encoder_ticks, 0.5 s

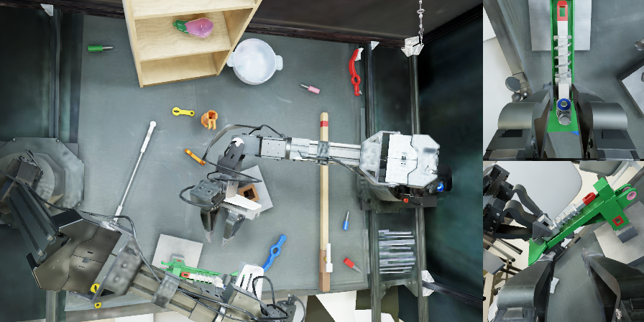R joints -9 39 -13 78 81 -75, -131 69 145, -95 19 -26, 32 72 -62, 28. L joints -29 33 -31 0 97 -13, -225 61 142, 8 14 -99, 96 -29 4, 17. Camera -4 200 850, 6 -26 -96, -1 -97 26
1941,2488,1898,2937,2964,1190,28,1723,2421,1698,2044,3152,1898,17

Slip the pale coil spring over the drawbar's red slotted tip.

1941,2488,1898,2937,2964,1190,28,1723,2421,1707,2044,3142,1898,5
